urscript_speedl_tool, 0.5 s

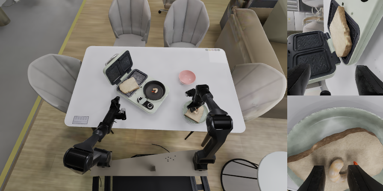R 334 981 415, 6 99 -12, 90 0 45, 26. L -182 882 426, 23 35 91, -8 94 -34, 54. Camera 1035, -2 88 47, 100 2 0

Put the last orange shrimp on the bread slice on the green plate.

speedl(in_tool([-0.030, 0.016, -0.131, -0.16, 0.37, 0.03]), a=5) # right
rq_move(102) # right
speedl(in_tool([0.000, 0.000, 0.000, 0.00, 0.00, 0.00]), a=5) # left
rq_move(87) # left
